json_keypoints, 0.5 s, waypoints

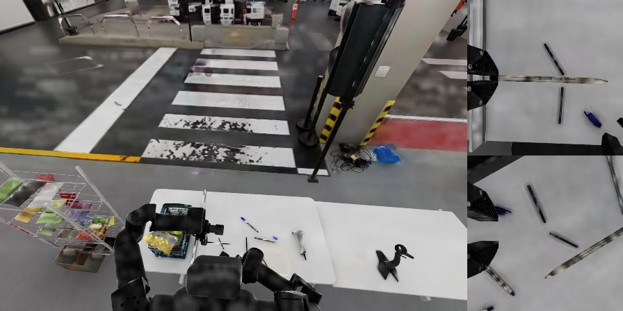R 307 -60 98, 46 13 -88, 78 -53 33, 26. L 396 132 144, 0 -4 -100, -100 1 0, 6. Camera -56 -59 1377, 70 3 -72, 5 -100 1
{"right": {"points": [252.2, -75.9, 203.2, 289.0, -47.9, 90.1, 325.0, -72.1, 105.2]}, "left": {"points": [395.9, 136.7, 264.4, 382.3, 132.5, 144.5, 408.8, 132.3, 144.4]}}

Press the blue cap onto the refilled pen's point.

{"right": {"points": [266.1, -79.1, 183.4, 285.8, -34.4, 71.4, 317.1, -68.8, 72.8]}, "left": {"points": [395.9, 136.6, 264.4, 385.6, 132.4, 144.5, 405.6, 132.2, 144.5]}}
